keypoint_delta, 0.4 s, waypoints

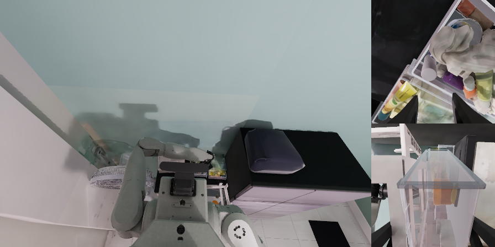R 238 1244 126, 26 -2 97, 5 100 1, 71. L 184 1180 467, 0 100 0, -51 0 86, 37. Camera 1315, 2 78 62, 100 -2 0

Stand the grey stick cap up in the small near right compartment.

R500500500502541500498459500 L512564495501500497498500505
